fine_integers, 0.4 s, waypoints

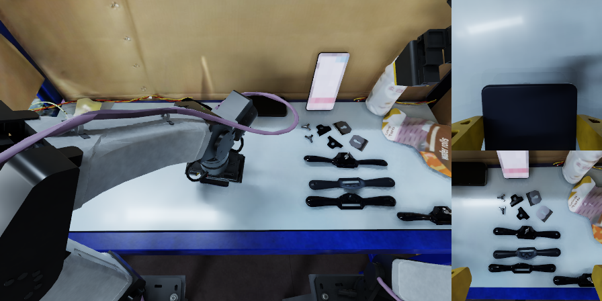R 273 -274 305, 47 1 -88, 1 -100 0, 94. L 257 66 43, 27 -1 -96, -15 -99 -3, 67. Camera -20 46 562, 54 -1 -84, -1 -100 0
27291,-27355,30503,-30461,-227,-7566,9440,25702,6558,4330,-30896,2466,-4300,6734

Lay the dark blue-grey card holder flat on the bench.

27291,-27354,30505,-30461,-228,-7567,9440,24979,3109,3906,-30938,323,-5285,5294
